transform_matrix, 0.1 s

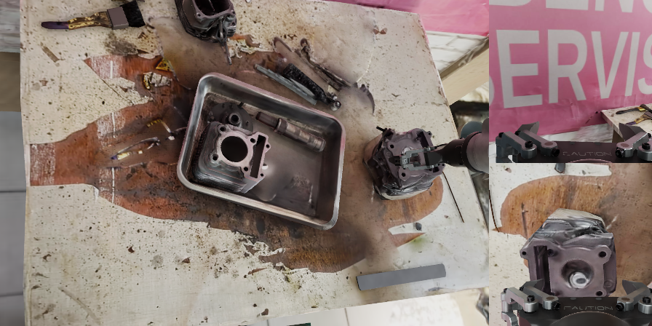R 444 -690 109, 35 -7 -94, -17 98 -14, 100. L 419 311 253, 92 -29 -25, -29 -96 1, 101. Camera 146 -2 847, 33 -38 -86, -13 -92 36
right matrix: -0.923 -0.171 0.345 0.444 -0.206 0.976 -0.069 -0.690 -0.325 -0.135 -0.936 0.109; gripper: 0.100
left matrix: 0.241 -0.295 0.925 0.419 -0.063 -0.956 -0.288 0.311 0.968 0.011 -0.249 0.253; gripper: 0.101

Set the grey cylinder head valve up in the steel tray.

right matrix: -0.923 -0.172 0.345 0.444 -0.207 0.976 -0.069 -0.691 -0.325 -0.135 -0.936 0.100; gripper: 0.101
